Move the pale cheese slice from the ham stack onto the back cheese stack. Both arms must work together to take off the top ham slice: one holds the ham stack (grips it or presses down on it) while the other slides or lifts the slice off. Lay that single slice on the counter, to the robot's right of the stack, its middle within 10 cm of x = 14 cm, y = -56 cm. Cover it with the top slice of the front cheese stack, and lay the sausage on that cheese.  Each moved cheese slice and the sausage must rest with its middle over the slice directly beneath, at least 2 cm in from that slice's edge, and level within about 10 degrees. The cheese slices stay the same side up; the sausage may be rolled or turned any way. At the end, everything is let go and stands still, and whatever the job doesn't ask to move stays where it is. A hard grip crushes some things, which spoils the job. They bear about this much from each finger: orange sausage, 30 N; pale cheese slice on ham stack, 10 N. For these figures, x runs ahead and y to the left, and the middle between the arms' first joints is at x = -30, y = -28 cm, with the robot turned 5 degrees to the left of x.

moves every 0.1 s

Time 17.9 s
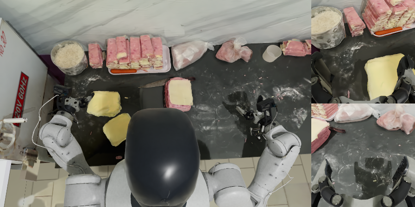C570 R607734344459523588591503541121e598749224 L411732358523526594597498476120e429759242

R493501502504494496495
R486502505509489492495
R484502507511487491492
R483501507511487492494e525480496
R484501507511487492492e545457483
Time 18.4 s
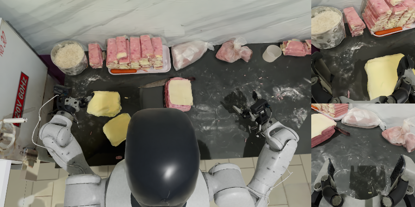C570 R601733347447514583582483555111e601748227 L411732358523526594597498476120e429759242

R480509504509485489494e549451487
R479512503509484488492e539459500
R479510504509484489494e529471511
R482508505508485490492
R484506505509486490494
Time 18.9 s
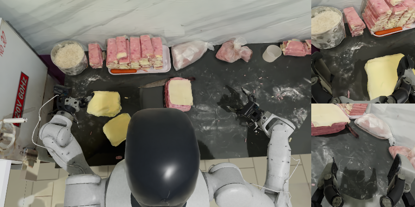C570 R591737349429514569559457569100e617732228 L411732358523526594597498476120e429759242

R484502506511487491491
R483502507511487491494e522474520
R483502507510487491492e526463522
R483508504508486489494
R483508504509486489492
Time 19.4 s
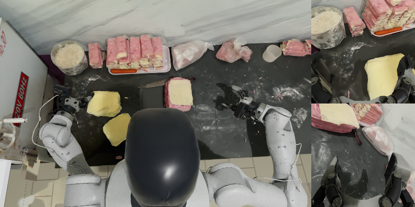C570 R583737352417515554533435569088e626721240 L411732358523526594597498476120e429759242

R484505505510486490494
R484504506510486490492e513466531
R484504506510487490494e512459533
R484504505509487489492
R486505504508487490494
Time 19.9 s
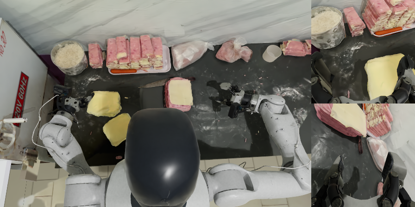C570 R575740355410523536504421561076e631706255 L411732358523526594597498476120e429759242

R493502503506492493500e496511513
R488496508509491495494
R485497507511488492495
R483496509512487492492
R483496509512487492494
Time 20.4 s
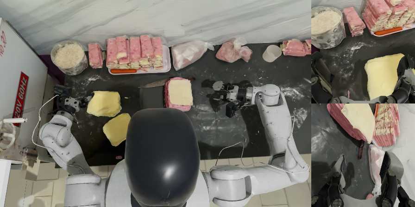C570 R568742357408533521480414546067e627716264 L411732358523526594597498476120e429759242

R483498509511487492491
R483498508511487492494
R483498508512487491492
R483499508512486491495
R484499507510487492492e492494524
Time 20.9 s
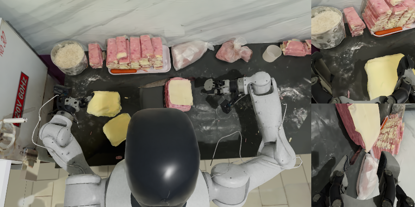C570 R560743360411546507456413521055e622720276 L411732358523526594597498476120e429759242

R486499506508490494494e495490519
R490499504507492494500
R494500502504495496500
R495499502503496498495
R495501502504495497495
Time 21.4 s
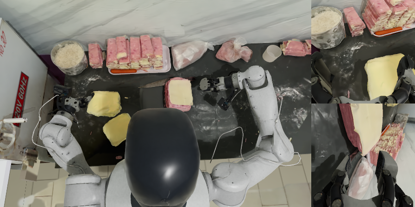C570 R556743362415553502448415508048e620717282 L411732358523526594597498476120e429759242

R493501503504495496500e499489509
R493500503504495496500e500487509
R496500503504495496500
R497500502503497498500
hold
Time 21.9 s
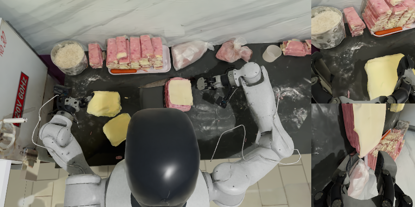C570 R554743363418557499443418499046e619715286 L411732358523526594597498476120e429759242

hold
hold
R491512499
R482524498500499499500
R484521496
R488517497
